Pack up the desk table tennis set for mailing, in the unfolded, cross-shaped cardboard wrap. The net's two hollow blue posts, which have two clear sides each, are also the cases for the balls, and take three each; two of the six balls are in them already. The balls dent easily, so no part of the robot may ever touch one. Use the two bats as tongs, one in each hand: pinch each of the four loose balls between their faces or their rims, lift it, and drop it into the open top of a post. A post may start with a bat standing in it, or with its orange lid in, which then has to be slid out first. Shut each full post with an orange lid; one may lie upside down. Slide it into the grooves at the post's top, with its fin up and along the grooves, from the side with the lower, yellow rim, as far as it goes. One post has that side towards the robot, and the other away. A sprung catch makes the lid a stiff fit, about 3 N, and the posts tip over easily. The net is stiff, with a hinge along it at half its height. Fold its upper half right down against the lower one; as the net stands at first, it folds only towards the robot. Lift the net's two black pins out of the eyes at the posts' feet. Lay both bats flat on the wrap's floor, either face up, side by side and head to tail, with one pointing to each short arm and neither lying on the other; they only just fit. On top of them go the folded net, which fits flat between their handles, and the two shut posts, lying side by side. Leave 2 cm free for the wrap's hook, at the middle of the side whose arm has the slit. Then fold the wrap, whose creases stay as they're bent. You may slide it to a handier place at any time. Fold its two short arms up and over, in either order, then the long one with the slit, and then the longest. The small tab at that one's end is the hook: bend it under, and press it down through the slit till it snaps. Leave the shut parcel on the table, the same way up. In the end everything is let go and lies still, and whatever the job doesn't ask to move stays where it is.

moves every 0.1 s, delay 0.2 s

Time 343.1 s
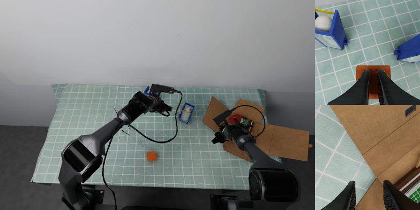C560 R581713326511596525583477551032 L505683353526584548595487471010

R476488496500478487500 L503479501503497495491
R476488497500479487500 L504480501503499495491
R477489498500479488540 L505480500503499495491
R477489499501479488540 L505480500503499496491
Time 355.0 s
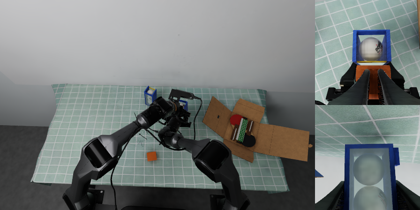C560 R534709356542550576410517539052 L527686348535582545590483461010

hold
L500499502
L499499503
L499500503
L499501502
hold
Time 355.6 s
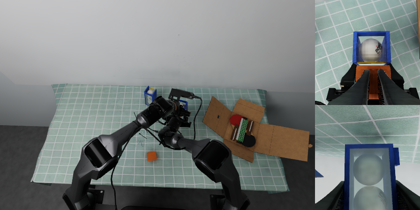C560 R534709356542550576410517539052 L527686349535582545590483461010

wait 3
L501501502
L502501504
L502501504
L501501502
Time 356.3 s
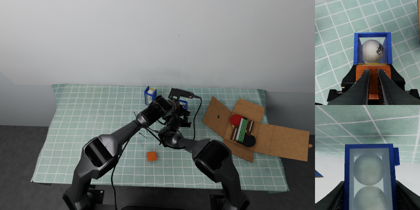C560 R534709356542550576409517539052 L527686349535582545590483461010

hold
hold
hold
L502500506
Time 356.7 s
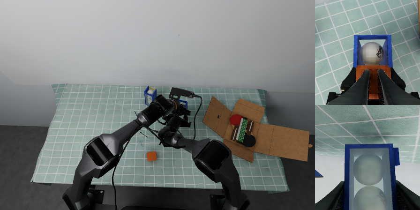C560 R534709356542550576409517539052 L528686350535582545590483461010

L504500511
L506500515
L506500516
L506500514
L505501512
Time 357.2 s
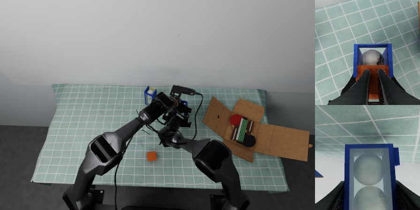C560 R534709356542550576410517539052 L529686354535582545590483461010

L504500512
R497500498 L502500511
R496500498 L502500513
R495500498 L503500515503500499491
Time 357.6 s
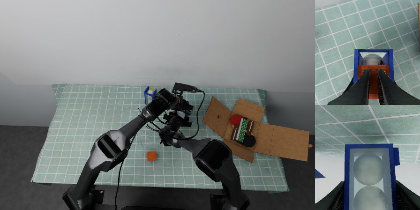C560 R535709356543550575410516540052 L531686356534584542590483461010

R496500498 L503500516503500499491
R497500498 L503500516503500499491
R498500499 L503500512503500499491
L503500507
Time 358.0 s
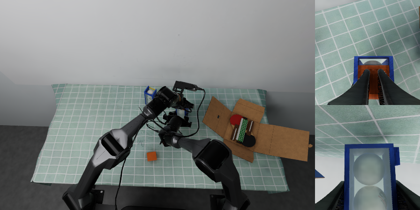C560 R534709356542550575410516540052 L532686359534584543590483461010

R502500501 L502500504
R502500501 L502500504
R502500501 L503500504
L503500504
L502500504
L502500504
L502499503
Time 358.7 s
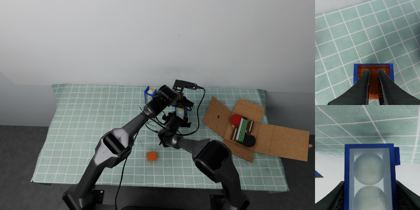C560 R534710356542550576409517539052 L532687360534584543591483461010

L501499503
L500500502
hold
hold
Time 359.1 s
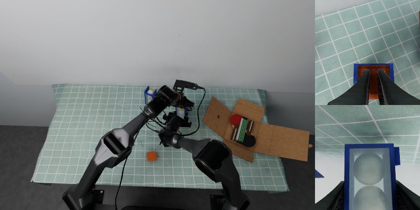C560 R535709356542550575410517539052 L533687360535583544590483461010

hold
hold
L500500502500500500521
L500500502500500500521
L499500501500500500516
